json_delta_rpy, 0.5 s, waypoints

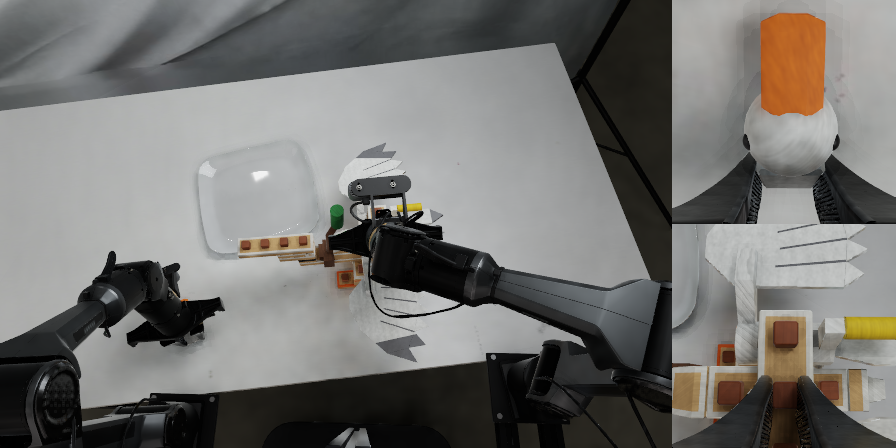R 251 -79 173, 50 -1 -87, -4 -100 -1, 13. L 151 281 21, -19 -3 -98, 27 -96 -2, 26. Camera -20 -13 840, 40 1 -92, -11 -99 -6

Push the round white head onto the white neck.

{"right": {"grip": 0.00}, "left": {"position": {"x": 15.8, "y": -6.1, "z": 4.5}, "rotation": {"roll": -0.2, "pitch": -0.6, "yaw": 25.4}, "grip": 0.00}}
